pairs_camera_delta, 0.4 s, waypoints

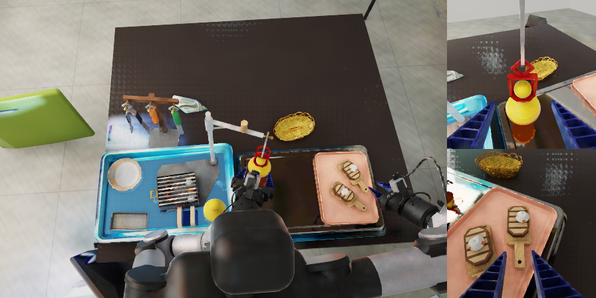R 565 137 1263, -42 -41 81, 85 -50 19, 36. L 117 78 1163, 29 -70 66, 95 27 -14, 78. Camera 1356, -1 -38 -92

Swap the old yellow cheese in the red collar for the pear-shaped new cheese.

R: rotation rx=-0.1 ry=+0.0 rz=+0.0 grip=+1 | L: position x=+20 y=-43 z=+52 rotation rx=-0.1 ry=+0.0 rz=+0.6 grip=+1
